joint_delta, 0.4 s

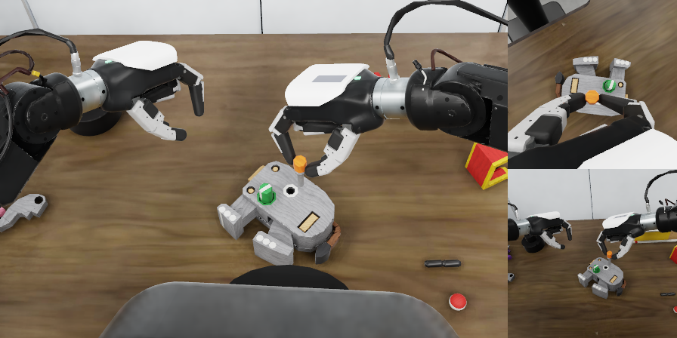R joints -77 -37 91 11 17 -12 10, 449 -21 132, -40 34 -85, 57 82 6, 15, tips -5 125 180, -4 158 176, -14 122 115, -33 124 111, -52 127 109. L joints -39 35 -35 22 5 -6 -33, 532 129 120, -25 -53 -81, 84 -53 8, 28, tips 9 118 180, 8 166 176, 17 123 114, 36 124 110, 55 127 108. Camera -5 -6 864, 52 5 -85, 0 -100 -6

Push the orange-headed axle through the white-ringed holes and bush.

R516524464533529518542485t500500500i500500500 L500500500500500500500508r500500500
